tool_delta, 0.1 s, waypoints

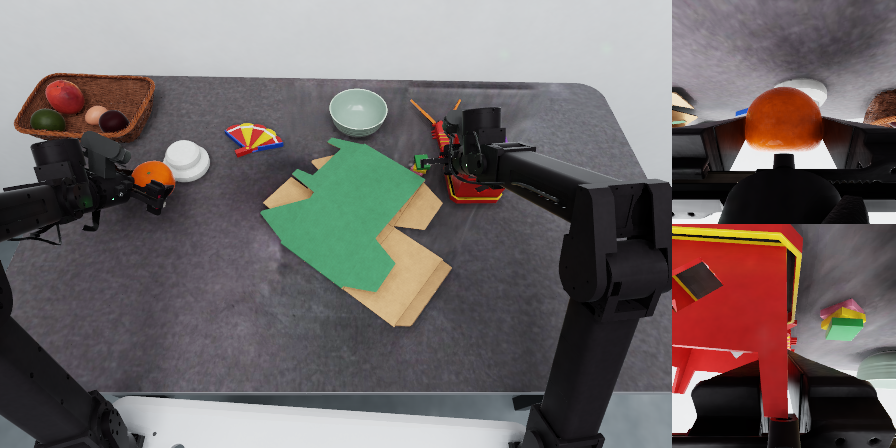R 272 648 568, 5 73 68, -100 9 -2, 3. L -342 633 482, 32 65 69, -90 0 43, 74. Camera 717, 2 85 53, 100 -3 0

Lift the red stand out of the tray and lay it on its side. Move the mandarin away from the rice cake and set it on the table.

R511454453510524485497 L559557385476500479493
